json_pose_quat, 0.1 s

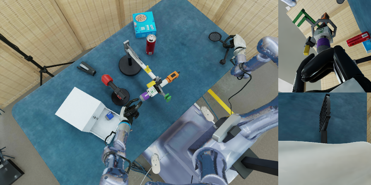R 347 -568 32, 82 18 -55, 33 -93 18, 10, tips -20 97 106, -41 105 135, -31 76 72, -48 78 65, -63 79 55. L 388 136 149, 25 -93 28, 58 -9 -81, 46, tips 12 90 121, 31 126 141, 29 79 84, 44 75 72, 59 76 62. Camera 242 261 920, 22 -19 -96, -65 -76 0
{"right": {"position": [0.347, -0.568, 0.032], "rotation": [0.002, -0.859, -0.189, -0.476], "gripper": 0.010, "thumb": [-0.020, 0.097, 0.106], "index": [-0.041, 0.105, 0.135], "middle": [-0.031, 0.076, 0.072], "ring": [-0.048, 0.078, 0.065], "little": [-0.063, 0.079, 0.055]}, "left": {"position": [0.388, 0.136, 0.149], "rotation": [0.324, 0.089, 0.593, -0.732], "gripper": 0.046, "thumb": [0.012, 0.090, 0.121], "index": [0.031, 0.126, 0.141], "middle": [0.029, 0.079, 0.084], "ring": [0.044, 0.075, 0.072], "little": [0.059, 0.076, 0.062]}}

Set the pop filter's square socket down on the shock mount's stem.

{"right": {"position": [0.350, -0.570, 0.050], "rotation": [-0.002, -0.857, -0.192, -0.479], "gripper": 0.000, "index": [-0.041, 0.105, 0.134]}, "left": {"gripper": 0.054, "thumb": [0.012, 0.091, 0.120], "middle": [0.028, 0.079, 0.084]}}
